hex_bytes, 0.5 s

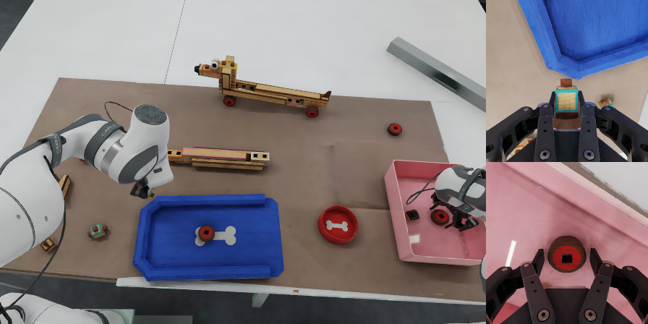R 671 953 364, 0 100 0, 41 0 -91, 67. L -277 853 405, -26 96 -8, -24 -14 -96, 31. Camera 975, 2 86 51, 100 -2 0

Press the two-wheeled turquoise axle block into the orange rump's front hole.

7FB80681B7F8804800D9BAFB8BA7247485527EDFFE
